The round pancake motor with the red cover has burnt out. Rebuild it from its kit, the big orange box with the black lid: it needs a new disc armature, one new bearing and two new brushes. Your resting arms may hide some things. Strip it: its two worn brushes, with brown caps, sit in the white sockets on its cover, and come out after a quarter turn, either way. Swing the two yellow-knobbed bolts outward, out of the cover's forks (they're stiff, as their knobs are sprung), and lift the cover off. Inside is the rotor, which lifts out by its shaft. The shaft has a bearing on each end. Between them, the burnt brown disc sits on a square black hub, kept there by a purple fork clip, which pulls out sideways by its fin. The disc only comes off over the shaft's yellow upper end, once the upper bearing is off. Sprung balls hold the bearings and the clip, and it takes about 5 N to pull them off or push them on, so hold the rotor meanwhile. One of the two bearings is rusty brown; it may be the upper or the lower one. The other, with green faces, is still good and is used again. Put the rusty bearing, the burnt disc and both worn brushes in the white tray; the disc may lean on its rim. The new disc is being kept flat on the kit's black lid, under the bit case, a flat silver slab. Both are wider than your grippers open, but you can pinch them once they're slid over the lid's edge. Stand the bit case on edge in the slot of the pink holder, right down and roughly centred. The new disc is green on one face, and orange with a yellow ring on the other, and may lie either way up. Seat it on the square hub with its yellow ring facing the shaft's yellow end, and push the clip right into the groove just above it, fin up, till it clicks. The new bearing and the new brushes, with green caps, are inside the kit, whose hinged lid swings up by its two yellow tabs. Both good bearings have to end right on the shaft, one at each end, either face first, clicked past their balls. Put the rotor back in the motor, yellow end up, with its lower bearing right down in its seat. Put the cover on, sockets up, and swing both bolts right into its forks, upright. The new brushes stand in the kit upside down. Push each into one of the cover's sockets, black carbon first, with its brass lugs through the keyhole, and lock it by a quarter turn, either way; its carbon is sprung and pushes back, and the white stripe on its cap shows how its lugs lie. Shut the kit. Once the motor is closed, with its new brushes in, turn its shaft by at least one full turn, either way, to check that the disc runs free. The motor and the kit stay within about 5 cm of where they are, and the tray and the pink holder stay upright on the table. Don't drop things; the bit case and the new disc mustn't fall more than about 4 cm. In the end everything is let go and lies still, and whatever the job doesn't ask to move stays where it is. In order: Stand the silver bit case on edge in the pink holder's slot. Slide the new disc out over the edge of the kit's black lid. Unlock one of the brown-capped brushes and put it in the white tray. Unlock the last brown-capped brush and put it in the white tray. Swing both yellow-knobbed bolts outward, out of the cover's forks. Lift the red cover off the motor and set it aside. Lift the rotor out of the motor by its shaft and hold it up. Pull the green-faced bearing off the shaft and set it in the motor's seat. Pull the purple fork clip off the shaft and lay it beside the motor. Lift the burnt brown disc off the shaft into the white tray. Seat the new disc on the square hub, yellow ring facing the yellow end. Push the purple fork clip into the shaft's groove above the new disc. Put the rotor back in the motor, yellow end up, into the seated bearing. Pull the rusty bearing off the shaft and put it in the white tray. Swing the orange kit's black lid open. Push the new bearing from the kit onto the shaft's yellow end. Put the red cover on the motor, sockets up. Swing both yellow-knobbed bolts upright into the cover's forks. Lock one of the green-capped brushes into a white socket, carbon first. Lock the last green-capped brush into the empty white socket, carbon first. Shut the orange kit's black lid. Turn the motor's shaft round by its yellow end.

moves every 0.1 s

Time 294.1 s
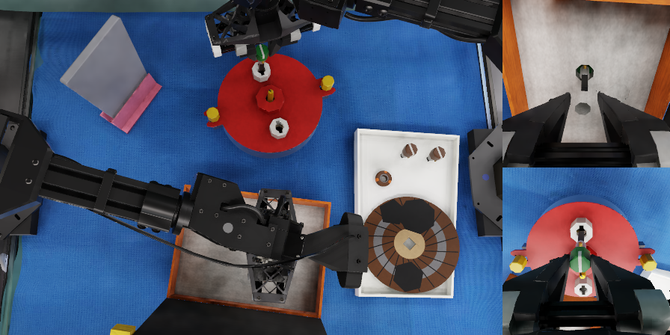C579 R504656326499600500596501527019 L506676254499600500493500400027

R502513500
R501513499
R501512499
R501513500
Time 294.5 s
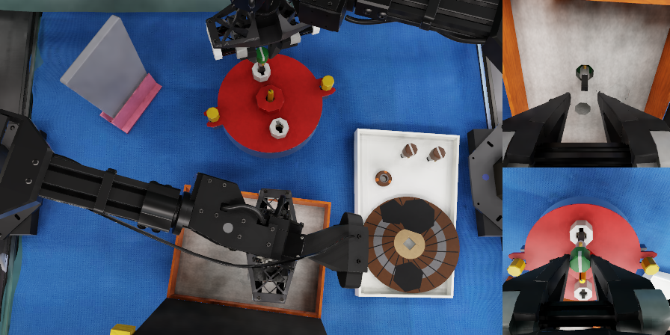C579 R504658326498600500596502527019 L506676254499600500493500400027

R501515499
R502516500
R502516499
R502517499
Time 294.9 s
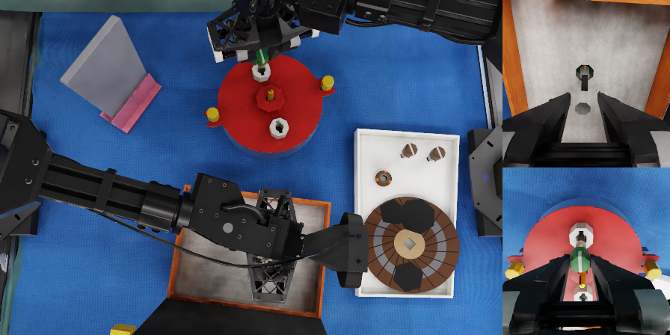C579 R504660326498600500596502527019 L506676254499600500493500400027

R501516499
R502517499
R502518499499500497490
R502518499499500497490
